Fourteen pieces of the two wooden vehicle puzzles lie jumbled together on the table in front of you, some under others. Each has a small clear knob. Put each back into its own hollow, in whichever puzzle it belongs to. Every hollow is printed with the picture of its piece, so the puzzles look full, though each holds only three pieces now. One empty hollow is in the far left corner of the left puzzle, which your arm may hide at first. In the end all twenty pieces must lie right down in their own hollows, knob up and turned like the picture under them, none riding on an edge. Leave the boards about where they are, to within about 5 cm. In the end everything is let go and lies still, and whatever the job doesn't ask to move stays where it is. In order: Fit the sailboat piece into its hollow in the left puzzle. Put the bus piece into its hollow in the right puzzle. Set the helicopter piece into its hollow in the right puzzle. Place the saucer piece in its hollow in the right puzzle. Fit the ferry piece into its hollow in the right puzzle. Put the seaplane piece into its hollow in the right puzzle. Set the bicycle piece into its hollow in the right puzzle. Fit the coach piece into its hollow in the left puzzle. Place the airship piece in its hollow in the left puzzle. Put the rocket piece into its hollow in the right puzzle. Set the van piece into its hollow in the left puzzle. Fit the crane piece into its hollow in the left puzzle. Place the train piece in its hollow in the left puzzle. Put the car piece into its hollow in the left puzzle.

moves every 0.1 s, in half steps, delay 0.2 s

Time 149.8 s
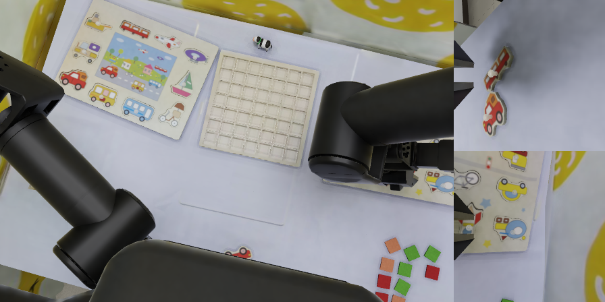C582 R590692268563578492488500401016e577581267 L500702213558576471544500590017e416623282

L499512496
L499508496
L499502496500500500483
L499500498500500500483
L499500498500500500491
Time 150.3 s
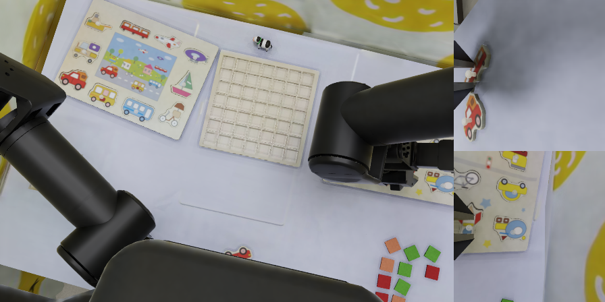C582 R590692268563578492488500401016e577581267 L499706213558576471544500590010e417624282

L499500498498500501494
L499500498498500501494
L499500498500500500494
hold
hold
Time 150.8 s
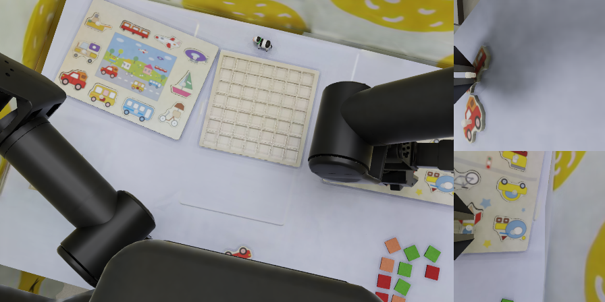C582 R590692268563578492488500401016e577581267 L499706213558576471544501590007e417624282

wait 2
L500480500
L500460500
L497452530499496503494
L491458559498492507494
L490462602497478518494
